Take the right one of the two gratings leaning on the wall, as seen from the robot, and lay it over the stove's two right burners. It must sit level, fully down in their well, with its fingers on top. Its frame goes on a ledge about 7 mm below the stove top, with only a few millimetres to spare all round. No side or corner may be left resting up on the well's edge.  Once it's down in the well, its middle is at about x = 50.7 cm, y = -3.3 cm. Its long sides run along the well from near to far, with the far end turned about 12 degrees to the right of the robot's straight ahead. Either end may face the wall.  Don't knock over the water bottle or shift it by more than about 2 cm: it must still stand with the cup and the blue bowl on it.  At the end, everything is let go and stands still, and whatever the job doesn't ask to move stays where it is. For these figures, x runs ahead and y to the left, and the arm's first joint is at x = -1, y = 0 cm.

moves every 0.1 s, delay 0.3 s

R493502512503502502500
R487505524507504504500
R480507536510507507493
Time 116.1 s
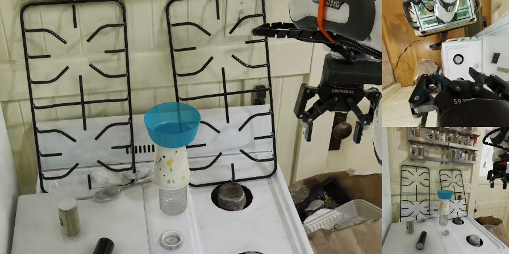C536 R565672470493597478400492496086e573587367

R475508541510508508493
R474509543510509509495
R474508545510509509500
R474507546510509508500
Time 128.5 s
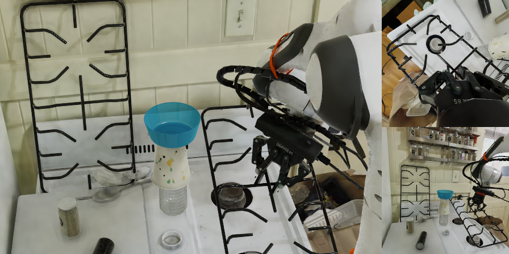C536 R539723493464592483420479557035e561594406

R486513502487501498490
R487507503488501498490
R488502502489501499490
R489500502491501499490
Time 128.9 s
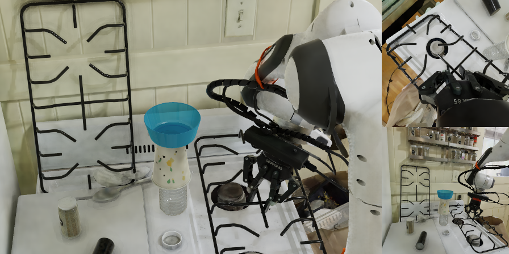C536 R535734492466589470420489559034e558601416

R490498501492501499490
R492495500493502499490
R492494500493502500490
R492494499493501500490
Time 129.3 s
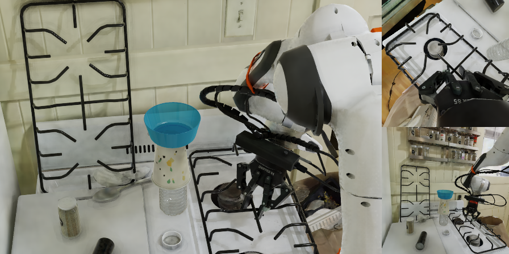C536 R532739493467587464420494559034e555605422

R491494499493501500490
R491495499493501500490
R492493499494502500490
R494492497494501500490
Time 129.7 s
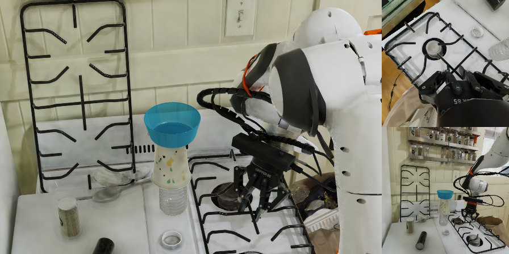C536 R531741493467586461420496560034e554608425

R495492495494501500490
R495492494495501500490
R496492494495501500490
R496492493495501500490
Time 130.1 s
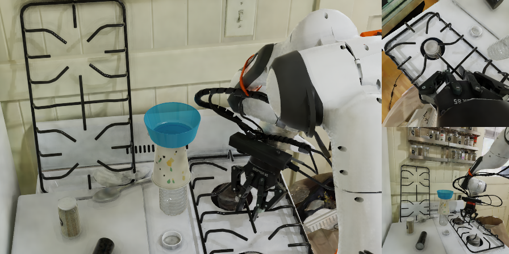C536 R530741495467586461420497560034e554609426

R497492493495501500490
R499494494496501500490
R501496495
R503499496
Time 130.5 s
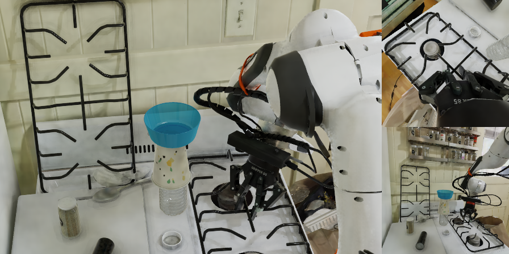C536 R529740494467585459421498561034e554609426

R503500496
R502500497
R502501497
R502501497
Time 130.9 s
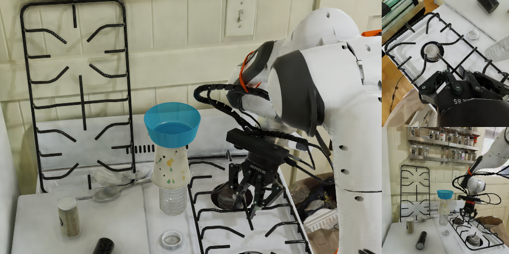C536 R529739494467584458420499560034e555609426

R502501497
R501501497
R501501497
R501501497
R501501497
R501501497
R501501497
R501501497
R501500498
R501500498
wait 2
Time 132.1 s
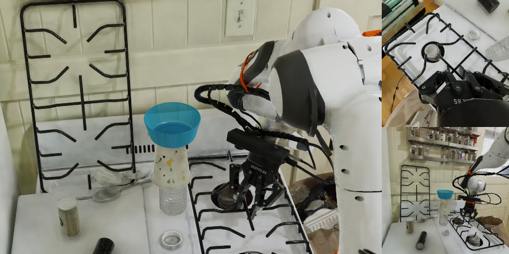C536 R529739493467584458421499561034e555609426

hold
hold
hold
R495502500503499499490
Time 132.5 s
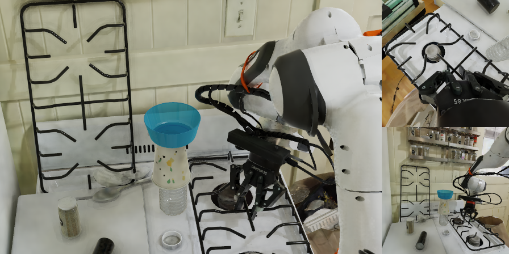C536 R529739493467584457421500561034e555609426

R491503500505499498490
R490503500505498498490
R490503501504498499490
R491503502503498500490
R493505503
R493506503
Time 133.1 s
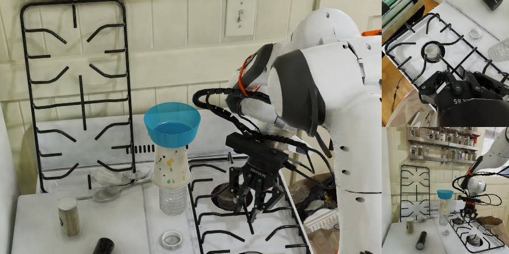C536 R529741492468586459421500561034e554608425

R493508503
R493509504
R494509504
R494508504
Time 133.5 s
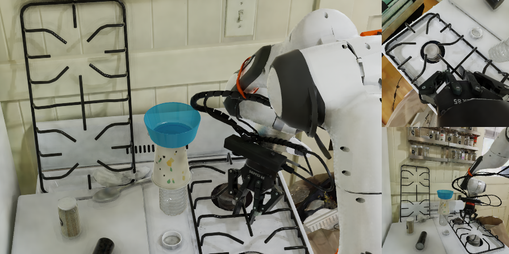C536 R529741492469586460421499561034e554608425

R494508504
R494508504
R494508504
R494507503
R494506503
R494506503
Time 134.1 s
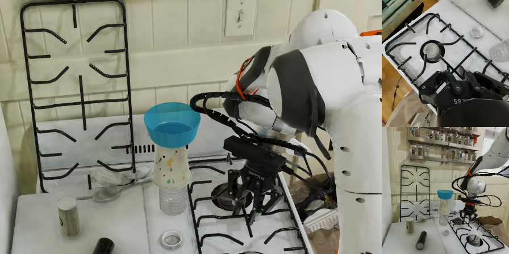C536 R528742492469587461421499561034e554608425

R494506503
R496505504
R499500507
R499500507
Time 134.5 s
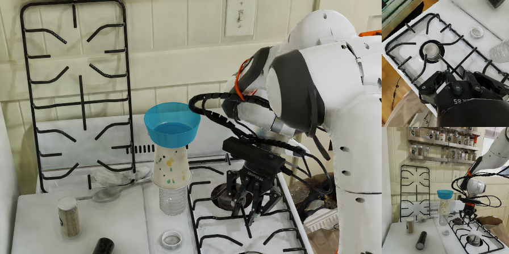C536 R527744491469586460420499560034e554608425

R499500507
R499500507
R499500507
R499500507
R500500505
R500500504
R501501503
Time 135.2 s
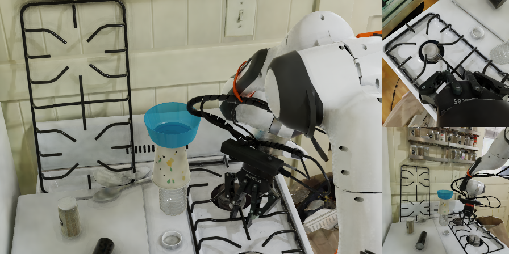C536 R527744492469586460420499560034e553609426

R501501502
R501501501
hold
hold
